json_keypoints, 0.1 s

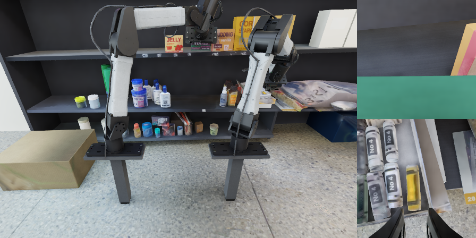R 369 -486 134, 59 -9 -80, -12 -99 3, 23. L 370 -115 373, 94 -11 -32, -12 -99 0, 88. Camera -556 -1 439, 89 -1 -46, -1 -100 0
{"right": {"points": [297.8, -474.7, 230.0, 371.5, -464.8, 133.5, 366.3, -507.3, 134.7]}, "left": {"points": [257.2, -101.0, 411.9, 363.6, -168.2, 373.5, 376.5, -61.1, 373.5]}}

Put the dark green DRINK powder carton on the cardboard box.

{"right": {"points": [297.8, -474.6, 230.1, 371.5, -465.0, 133.6, 366.5, -506.8, 134.8]}, "left": {"points": [245.7, -80.6, 451.8, 353.8, -153.2, 439.2, 371.4, -51.2, 430.9]}}
